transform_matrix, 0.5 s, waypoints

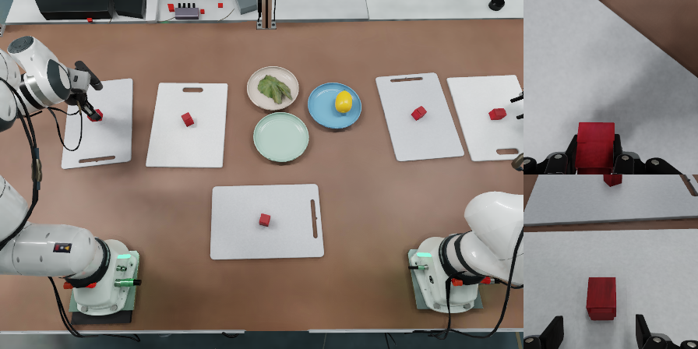R 524 -889 57, -1 68 -73, 100 2 1, 67. L 521 641 56, 1 -3 -100, -73 -68 1, 32. Camera -92 26 1038, 36 1 -93, -1 -100 -1
right matrix: -0.024 1.000 -0.007 0.524 0.734 0.023 0.679 -0.889 0.679 0.011 -0.734 0.057; gripper: 0.067
left matrix: 0.678 -0.735 0.013 0.521 -0.734 -0.678 -0.031 0.641 0.032 0.011 -0.999 0.056; gripper: 0.032

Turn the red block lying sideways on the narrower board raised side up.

right matrix: -0.010 1.000 -0.010 0.525 0.734 0.014 0.679 -0.887 0.679 -0.001 -0.734 0.058; gripper: 0.068
left matrix: 0.670 -0.676 -0.306 0.526 -0.617 -0.737 0.277 0.650 -0.413 0.003 -0.911 0.057; gripper: 0.000
